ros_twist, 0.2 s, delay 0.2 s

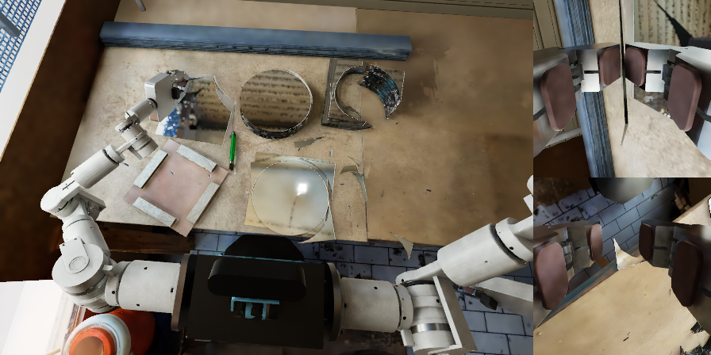R 83 -588 124, 20 43 -88, 42 78 48, 51. L 835 411 60, 83 -15 -54, -53 12 -84, 16. Camera 68 -9 1088, 31 2 -95, 8 -100 1

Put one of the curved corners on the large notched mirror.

right_twist: {linear: {x: 0.000, y: 0.000, z: 0.000}, angular: {x: 0.00, y: 0.00, z: 0.00}}
right_gripper: {position: 0.051}
left_twist: {linear: {x: 0.004, y: 0.000, z: -0.080}, angular: {x: -0.02, y: 0.00, z: 0.03}}
left_gripper: {position: 0.015}
